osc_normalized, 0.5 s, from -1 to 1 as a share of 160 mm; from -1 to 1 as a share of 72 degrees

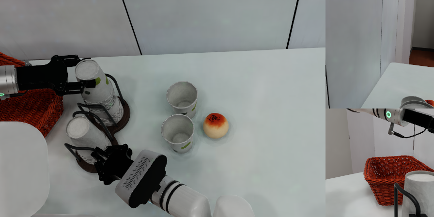R 281 72 96, 49 83 -26, 86 -50 0, 6. L 421 86 199, 30 -89 -34, -95 -33 0, 50. Camera 5 -195 806, 47 16 -87, 7 -99 -15

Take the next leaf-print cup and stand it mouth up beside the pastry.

[0.000, 0.000, 0.000, 0.000, 0.000, 0.000, 1.00, -0.001, -0.003, 0.544, 0.000, 0.000, 0.000, 0.81]
